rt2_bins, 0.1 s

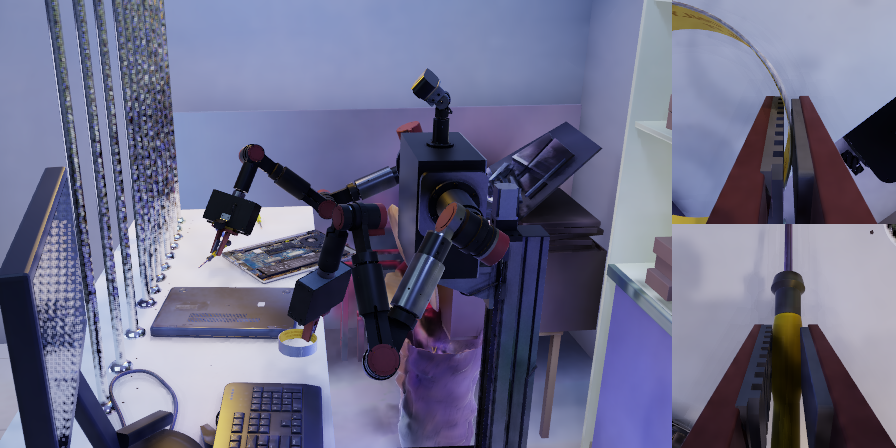R 630 -127 62, 37 42 -83, 87 -47 15, 10. L 384 373 68, 23 -18 -96, -62 -79 0, 3. Base. Head -14 49. Camera 395 1708 803, -5 -94 -34, -100 5 0

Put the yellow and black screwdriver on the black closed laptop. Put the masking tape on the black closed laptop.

0 120 151 130 131 128 124 255 128 128 128 128 128 128 255 128 128 128 128 128
